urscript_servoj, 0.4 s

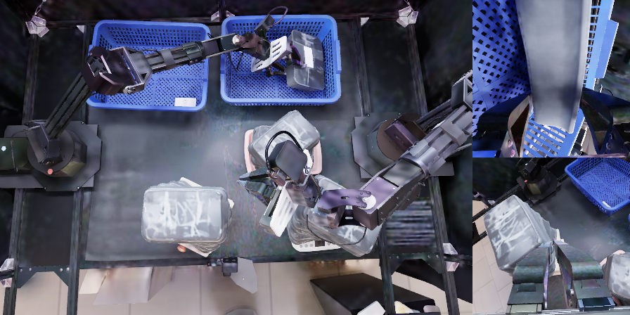R joints 37 -6 1 -53 66 86, -133 -32 357, 31 79 -53, 83 -50 -26, 0. L joints 28 51 -30 -62 30 -16, 231 -207 65, -7 -84 -53, -1 -53 85, 49. Camera -208 -14 952, 20 -1 -98, -3 -100 1
servoj([0.6479, -0.1120, 0.0213, -0.9200, 1.1584, 1.5011]) # right
rq_move(255) # right
servoj([0.4894, 0.8982, -0.5305, -1.0808, 0.5196, -0.2737]) # left
rq_move(46) # left

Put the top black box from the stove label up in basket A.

servoj([0.4787, 0.8890, -0.5306, -1.0825, 0.5197, -0.2766]) # left
rq_move(0) # left
